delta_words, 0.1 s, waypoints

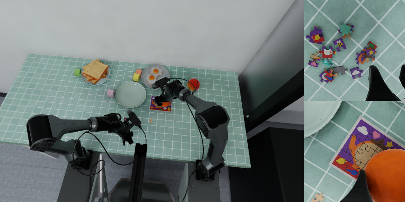R 87 923 491, -12 97 21, 89 0 46, 71. L -107 919 292, 16 98 12, 59 0 -81, 31. Camera 979, 2 89 46, 100 -2 0

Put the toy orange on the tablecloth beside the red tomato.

R left 1 up 17 away 1 tipaway 0 close 6 L right 0 tipaway 0 close 1
